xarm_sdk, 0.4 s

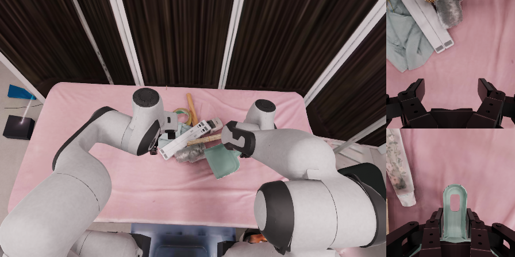R 431 -229 104, -11 5 -99, -90 -43 8, 27. L 388 137 243, 5 7 -100, -99 -15 -6, 68. Camera 25 -26 1077, 46 2 -89, 7 -100 2
right.set_servo_cartesian([431.2, -229.3, 104.3, 175.4, 5.3, -65.0])
right.set_gripper_position(274)
left.set_servo_cartesian([388.4, 137.0, 243.2, -176.4, 3.6, -80.9])
left.set_gripper_position(679)

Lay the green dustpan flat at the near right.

right.set_servo_cartesian([367.6, -284.3, 102.9, 177.8, 2.6, -76.2])
right.set_gripper_position(1)
left.set_servo_cartesian([424.4, 68.5, 206.6, -176.0, 5.2, -76.7])
left.set_gripper_position(628)
